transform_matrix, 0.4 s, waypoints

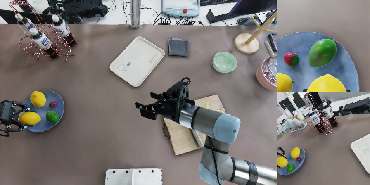R 396 -43 236, 44 73 -52, 60 -67 -43, 88. L 356 504 54, 4 -46 -88, -100 -7 0, 64. Camera 212 -14 816, 35 -2 -94, -1 -100 1
right matrix: 0.667 0.599 0.443 0.396 0.120 -0.673 0.730 -0.043 0.736 -0.433 -0.521 0.236; gripper: 0.088
left matrix: 0.062 -0.997 0.035 0.356 -0.883 -0.072 -0.465 0.504 0.466 -0.002 -0.885 0.054; gripper: 0.064

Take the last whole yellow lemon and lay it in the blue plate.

right gripper: 0.087
left matrix: 0.063 -0.997 0.034 0.355 -0.882 -0.072 -0.466 0.497 0.467 0.000 -0.884 0.039; gripper: 0.023
